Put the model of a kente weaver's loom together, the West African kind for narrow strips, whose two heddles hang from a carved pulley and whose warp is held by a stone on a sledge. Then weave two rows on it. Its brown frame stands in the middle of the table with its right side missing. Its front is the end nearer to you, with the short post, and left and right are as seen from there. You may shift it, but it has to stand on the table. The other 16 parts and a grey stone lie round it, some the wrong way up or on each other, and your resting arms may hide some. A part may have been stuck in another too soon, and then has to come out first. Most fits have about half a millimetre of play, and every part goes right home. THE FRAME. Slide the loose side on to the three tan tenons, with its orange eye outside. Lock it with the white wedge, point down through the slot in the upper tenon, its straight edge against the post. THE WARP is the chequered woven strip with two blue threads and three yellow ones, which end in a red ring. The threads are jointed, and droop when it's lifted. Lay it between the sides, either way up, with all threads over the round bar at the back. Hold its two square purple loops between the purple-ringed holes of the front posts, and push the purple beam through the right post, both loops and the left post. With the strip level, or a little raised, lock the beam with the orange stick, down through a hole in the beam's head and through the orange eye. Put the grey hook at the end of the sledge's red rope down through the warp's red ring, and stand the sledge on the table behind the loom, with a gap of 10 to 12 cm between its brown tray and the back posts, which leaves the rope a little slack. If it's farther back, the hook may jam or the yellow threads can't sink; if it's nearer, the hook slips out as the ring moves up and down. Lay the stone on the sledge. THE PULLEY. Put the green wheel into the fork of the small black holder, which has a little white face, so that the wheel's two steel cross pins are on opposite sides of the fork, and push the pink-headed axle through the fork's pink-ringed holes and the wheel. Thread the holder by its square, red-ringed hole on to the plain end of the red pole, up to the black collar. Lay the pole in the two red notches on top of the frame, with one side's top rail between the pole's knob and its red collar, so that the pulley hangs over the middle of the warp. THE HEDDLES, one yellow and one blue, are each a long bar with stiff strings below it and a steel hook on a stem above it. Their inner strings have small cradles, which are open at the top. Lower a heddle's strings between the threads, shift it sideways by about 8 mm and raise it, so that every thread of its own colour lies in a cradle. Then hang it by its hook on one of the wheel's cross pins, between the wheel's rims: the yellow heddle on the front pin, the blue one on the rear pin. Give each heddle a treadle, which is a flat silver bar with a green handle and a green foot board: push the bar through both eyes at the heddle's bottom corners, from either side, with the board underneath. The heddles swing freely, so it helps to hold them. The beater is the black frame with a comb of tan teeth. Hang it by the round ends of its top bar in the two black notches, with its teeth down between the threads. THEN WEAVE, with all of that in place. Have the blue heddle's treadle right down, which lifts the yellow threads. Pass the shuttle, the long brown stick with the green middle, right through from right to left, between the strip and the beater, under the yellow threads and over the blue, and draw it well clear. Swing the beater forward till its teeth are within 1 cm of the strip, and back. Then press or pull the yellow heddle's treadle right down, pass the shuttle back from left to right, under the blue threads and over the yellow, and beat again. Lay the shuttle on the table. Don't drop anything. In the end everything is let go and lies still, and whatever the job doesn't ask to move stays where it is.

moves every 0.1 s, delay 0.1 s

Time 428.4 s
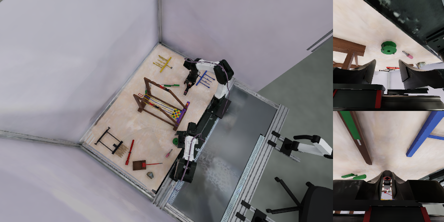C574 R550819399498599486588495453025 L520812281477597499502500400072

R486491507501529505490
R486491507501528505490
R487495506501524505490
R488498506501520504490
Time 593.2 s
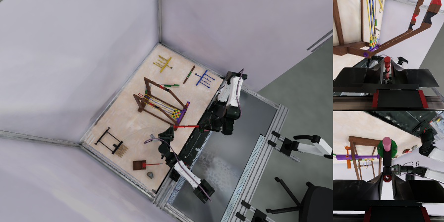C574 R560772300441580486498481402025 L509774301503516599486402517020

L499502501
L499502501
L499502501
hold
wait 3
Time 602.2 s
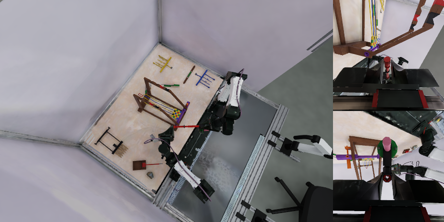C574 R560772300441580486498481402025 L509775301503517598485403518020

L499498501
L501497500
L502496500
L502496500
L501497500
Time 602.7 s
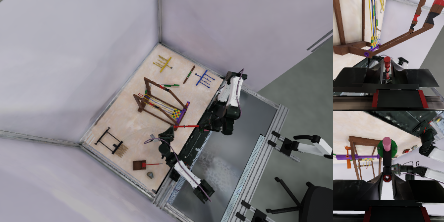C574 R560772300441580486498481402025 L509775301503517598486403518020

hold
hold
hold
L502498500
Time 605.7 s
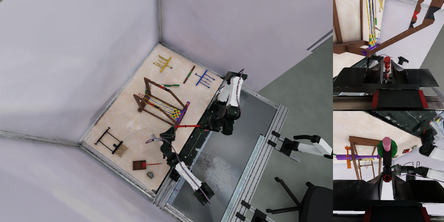C574 R560772300441580486498481402025 L512774301503517599487402517020

L502502500
L502501500
L502501500
L502501500
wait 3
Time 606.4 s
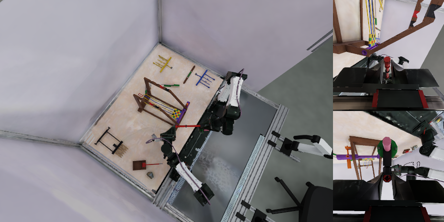C574 R560772300441580486498481402025 L512774301503517599487402517020

hold
hold
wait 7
L502500500
L505499499
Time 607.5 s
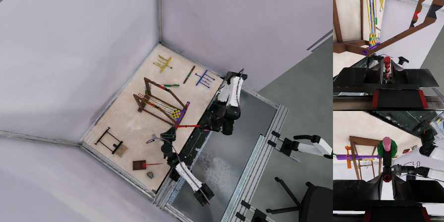C574 R560772300441580486498481402025 L512774301503517598486403518020

L504499499
hold
hold
hold
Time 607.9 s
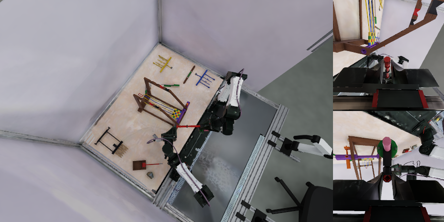C574 R560772299441579485498480402025 L514773301503516599487402517020

R500501502
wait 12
L505499501
L509499501
L510498500
L507498500
L505499499
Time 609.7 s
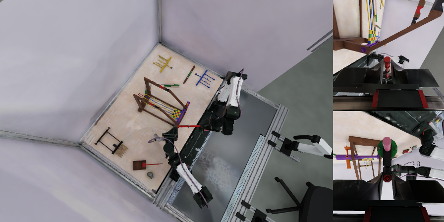C574 R561772299441580485498481402025 L516774302504517598486403518020

L507499500
L510498500
L511498499
L507498499
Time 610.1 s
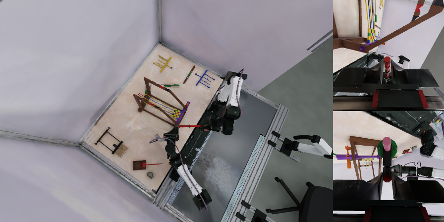C574 R561772300442580486498481402025 L518773301503517598487402518020

L505499499
L503499500
L502499500
L502499499
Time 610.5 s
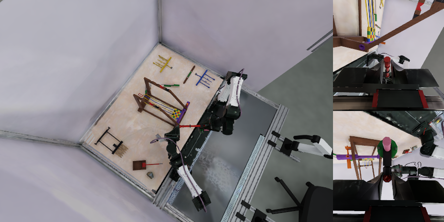C574 R561772300442580486498481402025 L519773301502518598487403518020

L502499499
L502499499
L501499500
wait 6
L501498500
L500498500
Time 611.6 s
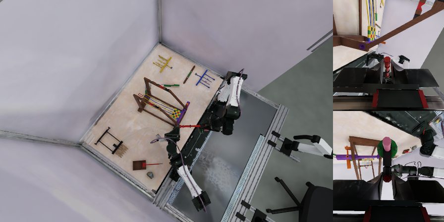C574 R561772300441580485498481402025 L519773301503518598486403518020

L500497500
L499498500
L499498500
L499498500
L499498500
L499498500
L499498500
hold
L504498500
L508498500
L511498500
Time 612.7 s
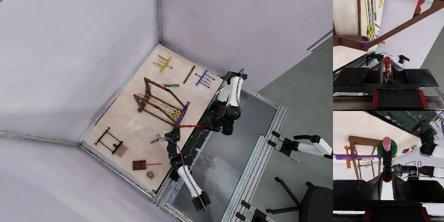C574 R560772300441579486498481402025 L520773301503517599487402517020

L509499500
R500499497 L511499500
R500499496 L513499499
R500498496 L516498499500503499490
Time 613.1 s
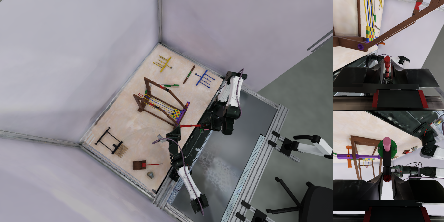C574 R561772300441580487499483401025 L521773302499516599488402516020

R499498496 L518498499500504499490
R498498496 L517498499500505498490
R498498496 L516498499500506498490
R498498496 L516498498500508498490
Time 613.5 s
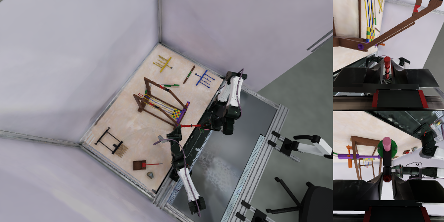C574 R561772301442580487499483401025 L521773302494517598488402516020

R498498496 L516498498500508498490
R498498495 L517498498500509498490
R498498495 L517498498500509498490
R498498495 L516498498500509498490
R498498495 L516498498500509498490
R498498495 L517497498497509498490
R498498496 L517496498494510498490
R498498496 L517497498494510498490
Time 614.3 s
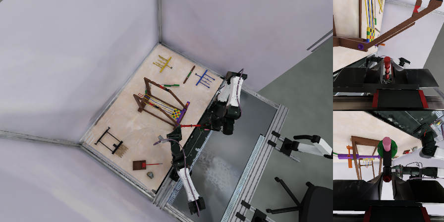C574 R561772300442580487499483401025 L521773302494517598487402517020

R498498496 L516496498496509499490
R498498497 L516495498504508500490
R498498497 L515495498511507500490
R498498497 L515495499511507501490
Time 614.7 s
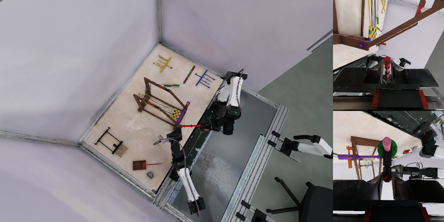C574 R561772300442580486498482402025 L522773302495519598486403518020

R498499498 L513495500508507500490
L512493500501507502490
R498499499 L512493500497508503490
R498499499 L512493499497508503490
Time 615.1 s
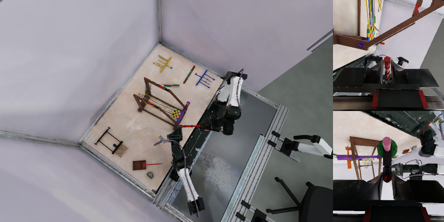C574 R561772300441580486498481402025 L522774301495514599484402513020

R498499499 L512493499498508503490
R499499499 L512493499499508502490
L512493499499508502490
L512493499499507502490
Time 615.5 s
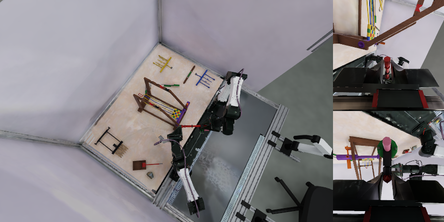C574 R561772300441580485498481402025 L522774301496516599484402515020

L512493499499507502490
L511493499500507503490
L511493499500507503490
L511493499500507503490
L511493499500507503490
L511493499500507503490
L511493499500507503490
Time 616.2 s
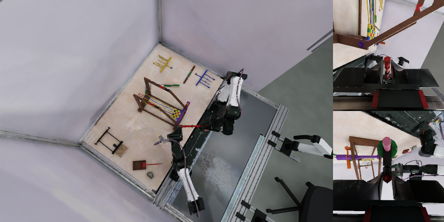C574 R561772299441580485498481402025 L523774301496516599484403516020

L511494499500507502490
L511494500497507502490
L511494499495507501490
L511496499496507501490
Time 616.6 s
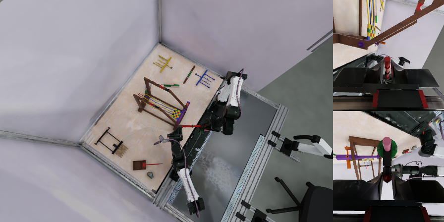C574 R561772299441580485498481402025 L523773301496519598486403518020

L511498498498507499490
L511498498506506499490
L511498499512505499490
L511498499512505499490
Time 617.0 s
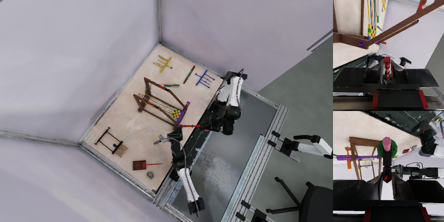C574 R561772299441580485498480402025 L523773302497521598487403520020

L511498499509505499490
L510496499503506500490
L510496499499506501490
L510496499499506501490
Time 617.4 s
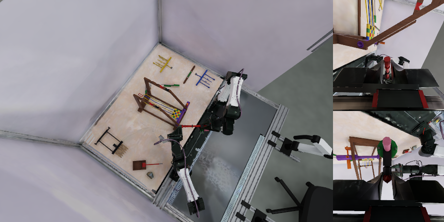C574 R561772299441580485498480402025 L523773302496516599485402515020

L510496499499506501490
L510496499500506500490
L510496499501506500490
L510497499501506500490
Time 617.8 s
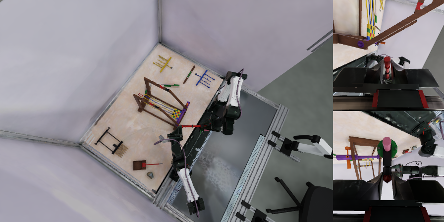C574 R561772299441580485498481402025 L523773301496518598486402517020

L510496499501506500490
L510496499501506500490
L510496499501506500490
L510496499498506500490
L511495499495507500490
L510496499496507500490
L510498498498506499490
